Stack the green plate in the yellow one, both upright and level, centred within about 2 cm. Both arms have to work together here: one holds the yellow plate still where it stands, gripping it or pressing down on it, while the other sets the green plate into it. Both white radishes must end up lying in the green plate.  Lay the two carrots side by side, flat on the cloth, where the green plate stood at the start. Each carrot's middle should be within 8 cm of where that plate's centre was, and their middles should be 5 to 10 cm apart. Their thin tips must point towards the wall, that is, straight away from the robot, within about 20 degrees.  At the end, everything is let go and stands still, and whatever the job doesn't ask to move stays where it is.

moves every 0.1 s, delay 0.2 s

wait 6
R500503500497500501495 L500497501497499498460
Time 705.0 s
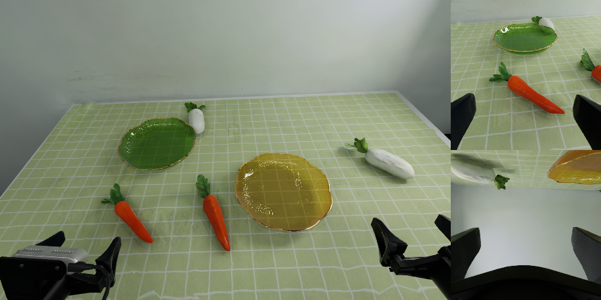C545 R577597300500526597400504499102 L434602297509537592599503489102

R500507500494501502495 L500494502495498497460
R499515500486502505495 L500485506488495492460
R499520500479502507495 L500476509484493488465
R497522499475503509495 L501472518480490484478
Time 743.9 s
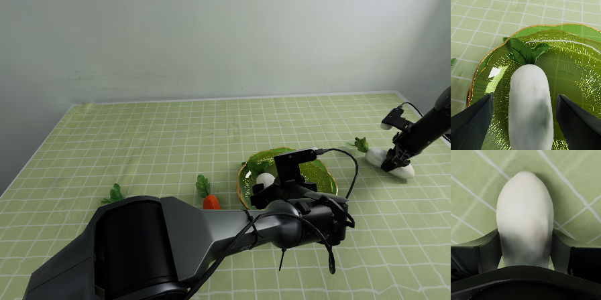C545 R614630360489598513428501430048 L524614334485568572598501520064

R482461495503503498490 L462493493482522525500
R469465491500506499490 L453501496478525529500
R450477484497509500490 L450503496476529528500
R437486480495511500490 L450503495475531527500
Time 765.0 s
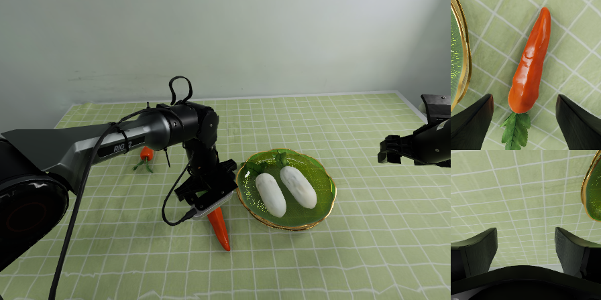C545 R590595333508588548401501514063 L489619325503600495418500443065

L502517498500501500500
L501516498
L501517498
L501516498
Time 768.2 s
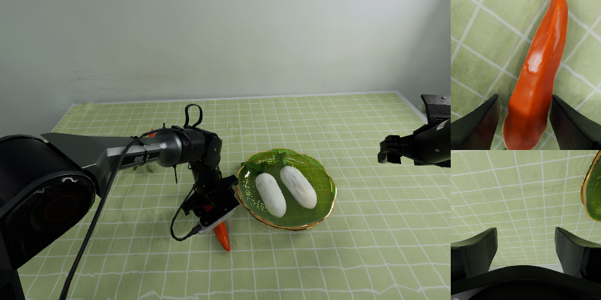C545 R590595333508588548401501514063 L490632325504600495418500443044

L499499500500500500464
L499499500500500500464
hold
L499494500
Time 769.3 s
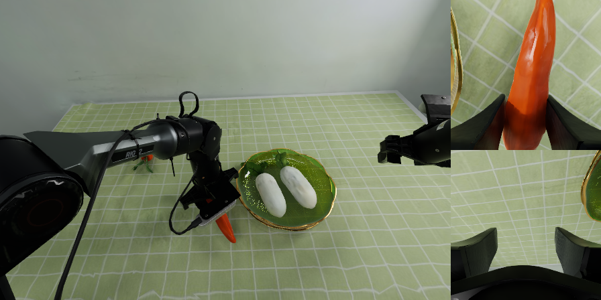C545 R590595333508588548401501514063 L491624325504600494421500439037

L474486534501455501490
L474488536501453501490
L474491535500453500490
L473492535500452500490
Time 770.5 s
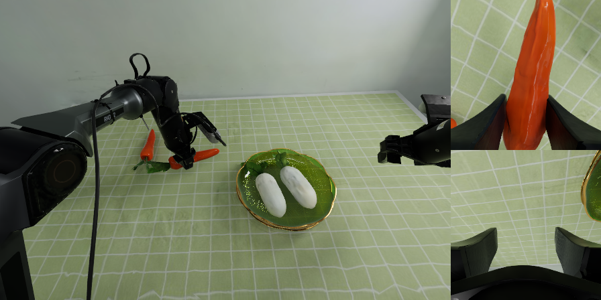C545 R590595333508588548401501514063 L469617358508599506556500417037

L470500537502452497490
L470500537503452496490
L471501537503453496490
L471502536503455496490
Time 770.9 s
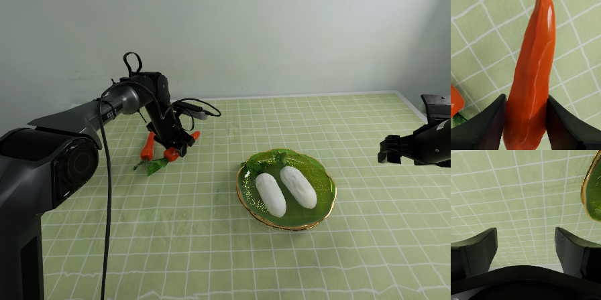C545 R590595333508588548401501514063 L461619370507599511591498458037

L475509529502464498490
L479515523501472500490
L485520514499483502490
L490522507497491504490
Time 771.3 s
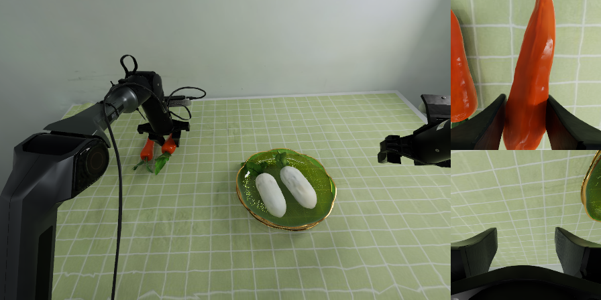C545 R590595333508588548401501514063 L454623380505599516600495502037

L492516504498495504490
L494508503499498503490
L495500503
L496496503
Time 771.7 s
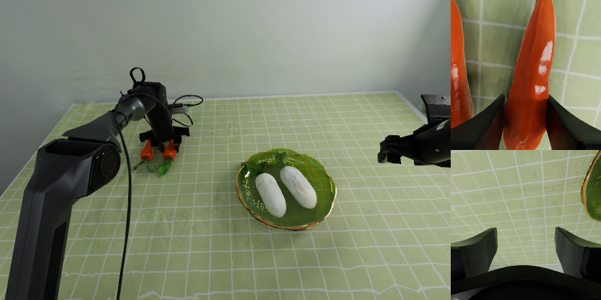C545 R590595333508588548401501514063 L451632382501599513599498513037

L496496502
L495496501
L495496502
L496496502
L496496502
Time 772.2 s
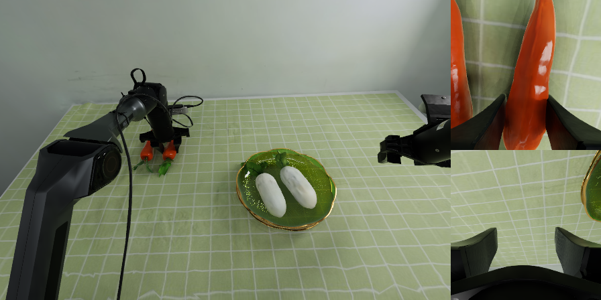C545 R590595333508588548401501514063 L451632382500599512599498513037

L497497502
L497497501
L497496501
L497497501
L496497501
L496496501
L497496501
L497496501
L497497501
L497497501
L497497501
L497497501
L496497501
L497497501
L497497501
L497497501
L497497501
L497497501
L497496501500499501538
L497497501500499501538
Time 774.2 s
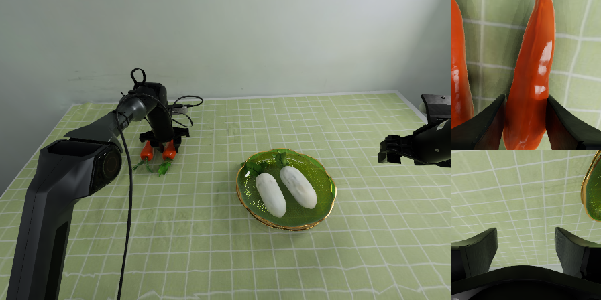C545 R590595333508588548401501514063 L451632382500599512599499513037

L497497501501499501531
L498497501501499501511
L498498500
L498498499
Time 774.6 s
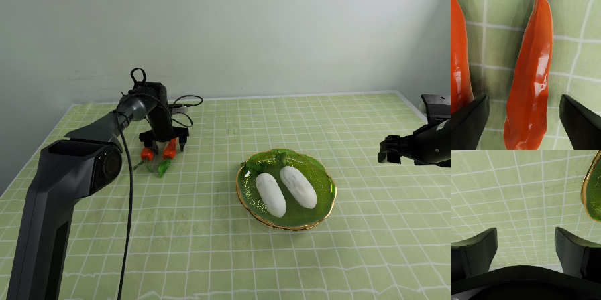C545 R590595333508588548401501514063 L451632383499599513599499513073

L499498499
L499494500
L499491500501500499500
L499480499503500498500
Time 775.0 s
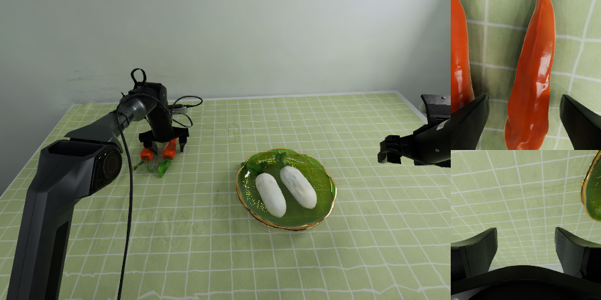C545 R590595333508588548401501514063 L450632382499599512599500514073

L499469498504500497500
L494461491505500497500
L488459485505499496500
L480467479504499497500
L475473476504499498500
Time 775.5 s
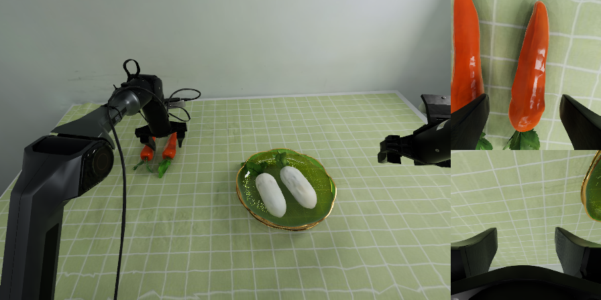C545 R590595333508588548401501514063 L450624380500599515599498513073

L475480476503500499500
L474482475503500500500
L474482474504499500500
L473481474505499500500
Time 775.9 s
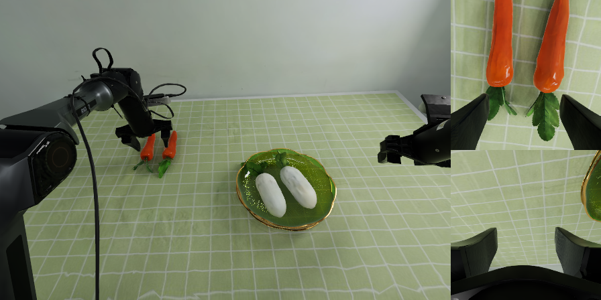C545 R590595333508588548401501514063 L442616371502599516599496514073

L473481474506498500500
L473481473507498500500
L473482473507498501500
L473482473508498501500
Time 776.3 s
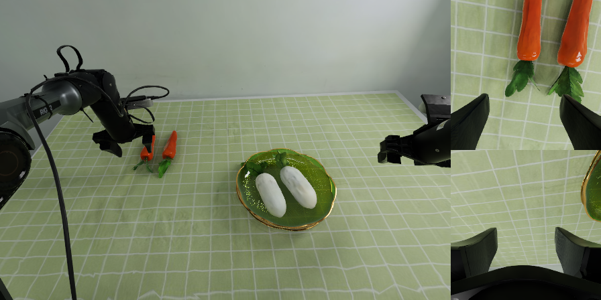C545 R590595333508588548401501514063 L434610360501598519599497515073

L472482473508497501500
L472483473509497501500
L473483473510496502500
L473483473510496503500
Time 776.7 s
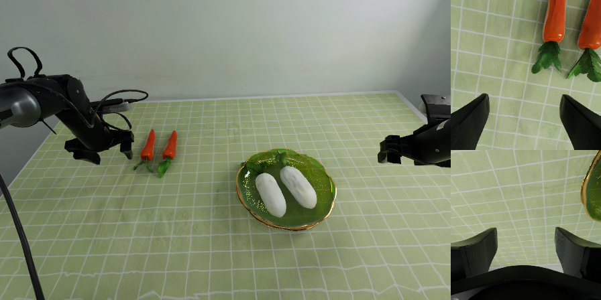C545 R590595333508588548401501514063 L425605350499597525598497518073

L474483474510496503500
L481487484508497502500
L483489486507497502500
L485490487507497502500
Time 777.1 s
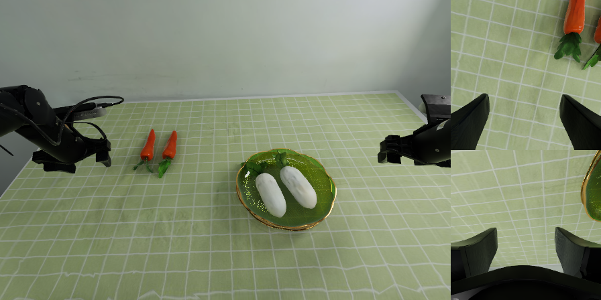C545 R590595333508588548401501514063 L416600340495594533598498522073

L485490486507497502500
L487491489507498502500
L489492491506498502500
L491493494505498502500
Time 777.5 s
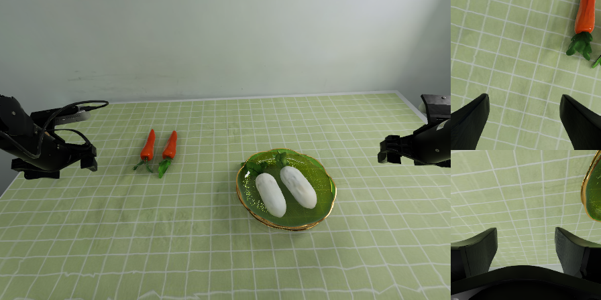C545 R590595333508588548401501514063 L412598335492592537597499524073

L492493495505498501500
L492494496505498501500
L492494495505498501500
L493494496504498501500
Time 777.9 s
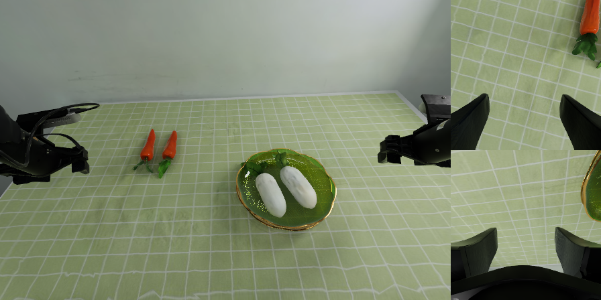C545 R590595333508588548401501514063 L409596332490591540597500526073

L494495497504499501500
L496496499504499501500
L497497500503499501500
L498497501
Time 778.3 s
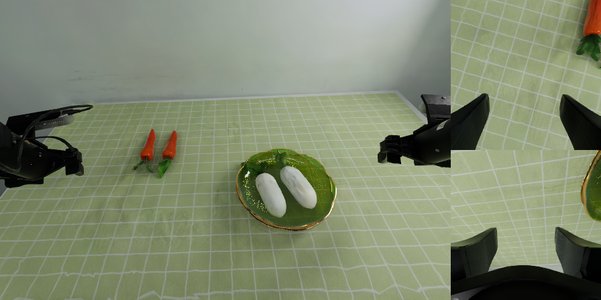C545 R590595333508588548401501514063 L407596330488590542596500527073

L498496502
L498497501
L498497501
L498497501
L498497501
L498497501
L498497502
L498498501
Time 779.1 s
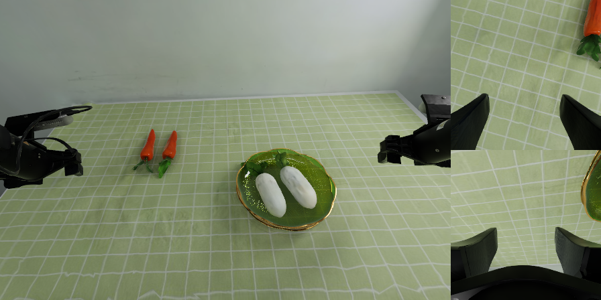C545 R590595333508588548401501514063 L407595330488589543596500527073

hold
hold
hold
hold
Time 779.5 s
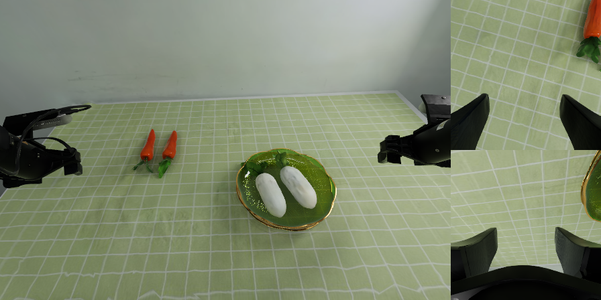C545 R590595333508588548401501514063 L407595330487589544596500528073

hold
hold
hold
hold
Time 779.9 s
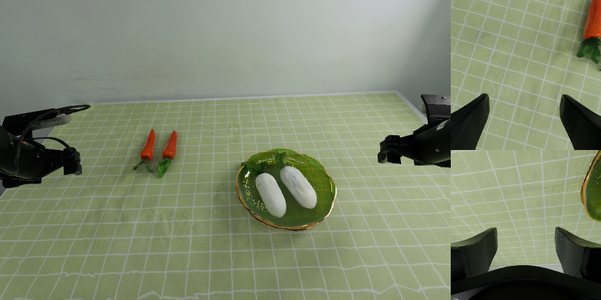C545 R590595333508588548401501514063 L407595330487589544596500528073

hold
hold
hold
hold
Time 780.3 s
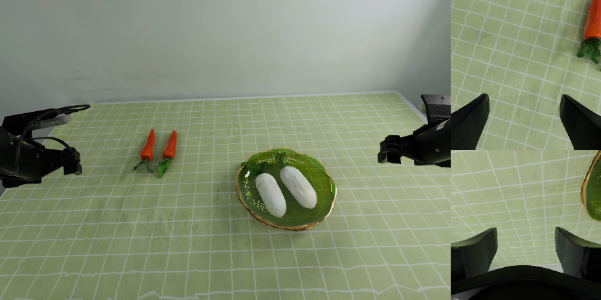C545 R590595333508588548401501514063 L407595330487589544596500528073

done
